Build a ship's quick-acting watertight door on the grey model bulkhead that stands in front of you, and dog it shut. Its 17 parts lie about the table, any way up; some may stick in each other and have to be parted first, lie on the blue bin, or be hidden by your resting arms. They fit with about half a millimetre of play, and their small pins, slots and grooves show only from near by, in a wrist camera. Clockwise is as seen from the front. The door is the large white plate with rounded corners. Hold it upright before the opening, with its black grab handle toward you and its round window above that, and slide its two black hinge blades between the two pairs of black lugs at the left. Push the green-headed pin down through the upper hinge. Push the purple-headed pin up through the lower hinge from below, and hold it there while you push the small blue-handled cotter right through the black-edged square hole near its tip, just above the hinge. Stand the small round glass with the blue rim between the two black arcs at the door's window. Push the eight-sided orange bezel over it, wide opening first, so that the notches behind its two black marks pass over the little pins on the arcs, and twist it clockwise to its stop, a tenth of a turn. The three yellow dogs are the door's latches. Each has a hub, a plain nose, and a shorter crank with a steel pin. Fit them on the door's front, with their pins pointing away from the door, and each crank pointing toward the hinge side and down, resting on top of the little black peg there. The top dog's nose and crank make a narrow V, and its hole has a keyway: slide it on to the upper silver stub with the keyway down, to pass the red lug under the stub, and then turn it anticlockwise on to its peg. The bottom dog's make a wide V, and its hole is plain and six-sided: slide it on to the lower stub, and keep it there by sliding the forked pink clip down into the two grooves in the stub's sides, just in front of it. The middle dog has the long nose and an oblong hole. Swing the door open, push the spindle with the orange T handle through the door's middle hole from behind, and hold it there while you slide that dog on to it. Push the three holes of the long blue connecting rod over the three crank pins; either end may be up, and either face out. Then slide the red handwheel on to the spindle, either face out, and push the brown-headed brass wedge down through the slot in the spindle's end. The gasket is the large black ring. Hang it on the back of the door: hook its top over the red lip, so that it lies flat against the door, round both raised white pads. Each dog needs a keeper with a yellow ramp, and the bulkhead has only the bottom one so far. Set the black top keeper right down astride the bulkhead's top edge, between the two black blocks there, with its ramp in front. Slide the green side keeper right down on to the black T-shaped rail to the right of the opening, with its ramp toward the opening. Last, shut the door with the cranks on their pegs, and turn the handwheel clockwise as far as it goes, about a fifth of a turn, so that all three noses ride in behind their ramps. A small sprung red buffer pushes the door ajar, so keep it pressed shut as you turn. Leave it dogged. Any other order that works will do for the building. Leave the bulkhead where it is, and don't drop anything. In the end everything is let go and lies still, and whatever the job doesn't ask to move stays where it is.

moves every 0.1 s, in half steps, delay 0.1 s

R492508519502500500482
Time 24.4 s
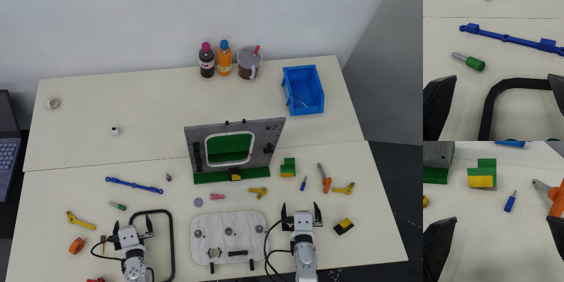C564 R562746320507530595598481499083e556731230 L434748308476534591597504524082e461732223

R485516539502502500482
R479518554504502500490
R481516553504502498500
R484512547504502498500
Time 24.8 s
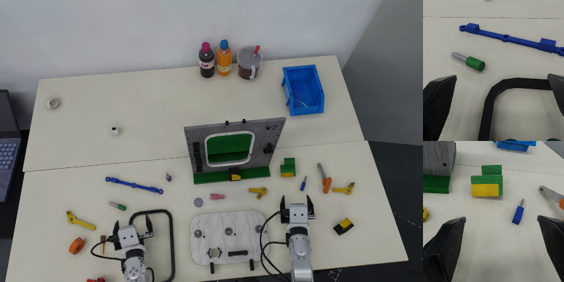C564 R559747328508527596598481497066e554732237 L434748308476534591597504524082e461732223

R487510539504502498500
R492508523
R492506519
R492502519502502500500
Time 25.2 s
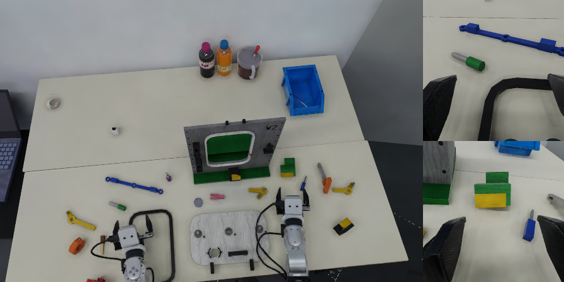C564 R558748333509525596598480496066e553732242 L434748308476534591597504524082e461732223

R490500521
R490500519
R490500519502500498500
R490500519
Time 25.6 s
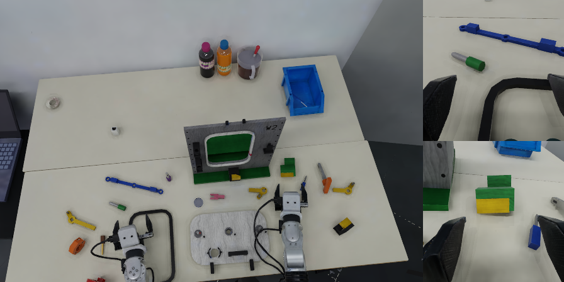C564 R557748336510525596598480495066e552732245 L434748308476534591597504524082e461732223

R490500517504500500500
R491500511
R493498507
R495496506
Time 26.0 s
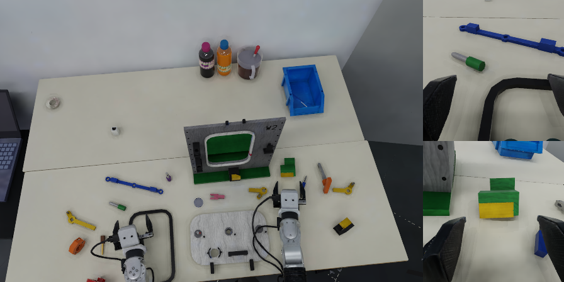C564 R557749338510523597598480494066e551732247 L434748308476534591597504524082e461732223

R495494506
R495494506
R495494506
R496498504
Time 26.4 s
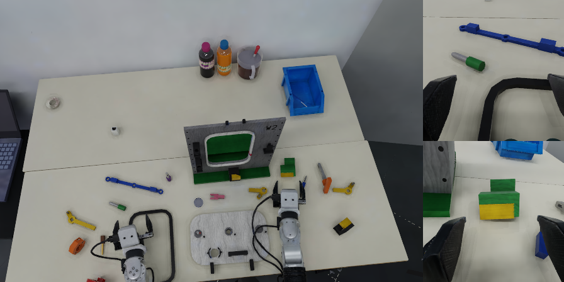C564 R556749338510523597598480494066e551732247 L434748308476534591597504524082e461732223

hold
hold
hold
hold
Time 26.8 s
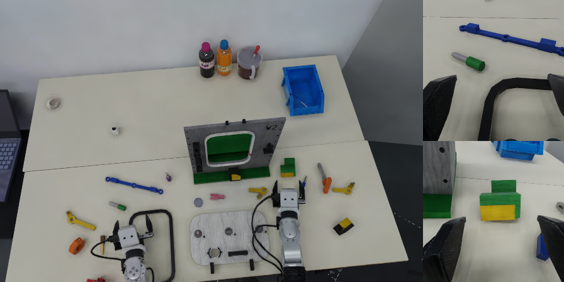C564 R556749339510523597598480494066e551732248 L434748308476534591597504524082e461732223

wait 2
R502502518
R505506533500498498500
R509510529
R512512523
R508510521500498500500
